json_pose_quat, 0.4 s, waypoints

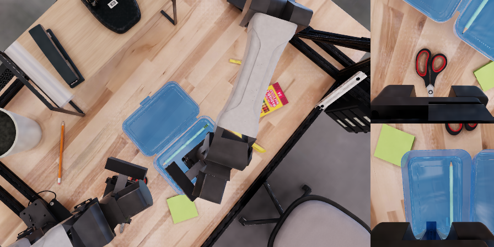R -189 -9 68, 4 21 -98, 98 -17 0, 16. L -107 269 65, 1 -4 -100, -92 -38 1, 17. Camera -113 19 723, 3 -5 -100, -76 -64 1
{"right": {"position": [-0.189, -0.009, 0.068], "rotation": [0.070, -0.762, -0.639, -0.083], "gripper": 0.016}, "left": {"position": [-0.107, 0.269, 0.065], "rotation": [0.016, 0.831, -0.556, 0.015], "gripper": 0.017}}

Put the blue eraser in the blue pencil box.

{"right": {"position": [-0.194, -0.010, 0.045], "rotation": [0.073, -0.754, -0.649, -0.079], "gripper": 0.000}}
